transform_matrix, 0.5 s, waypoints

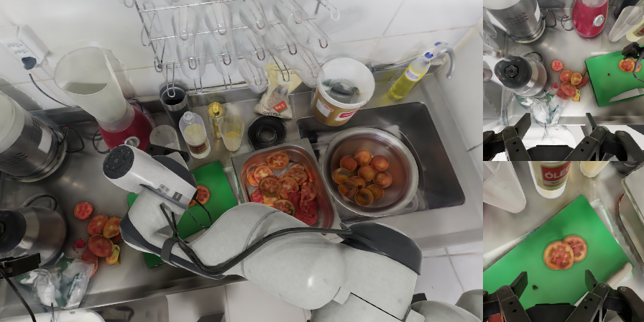R 472 252 340, 6 -14 -99, -41 -91 11, 88. L 313 552 567, 26 -1 -97, 0 -100 1, 88. Camera 222 97 1207, 35 -5 -94, -16 -99 0
right matrix: 0.910 -0.410 0.058 0.472 -0.399 -0.906 -0.142 0.252 0.111 0.106 -0.988 0.340; gripper: 0.088
left matrix: 0.966 0.001 0.257 0.313 0.002 -1.000 -0.005 0.552 0.257 0.006 -0.966 0.567; gripper: 0.088

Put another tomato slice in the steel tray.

right matrix: 0.911 -0.409 0.047 0.477 -0.398 -0.904 -0.159 0.250 0.108 0.126 -0.986 0.328
left matrix: 0.966 -0.002 0.258 0.313 -0.002 -1.000 -0.001 0.552 0.258 0.000 -0.966 0.566; gripper: 0.087
